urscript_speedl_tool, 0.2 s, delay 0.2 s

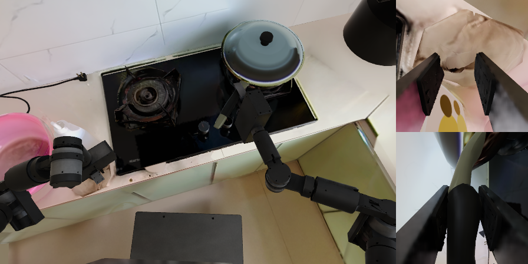R 116 652 409, -28 15 95, -9 98 -19, 24. L -364 785 165, -20 98 -2, -75 -16 -64, 28. Camera 832, -2 93 37, 100 2 0

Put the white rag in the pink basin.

speedl(in_tool([0.000, 0.000, 0.000, 0.00, 0.00, 0.00]), a=5) # right
rq_move(255) # right
speedl(in_tool([-0.003, 0.006, -0.028, 0.00, 0.00, 0.00]), a=5) # left
rq_move(255) # left
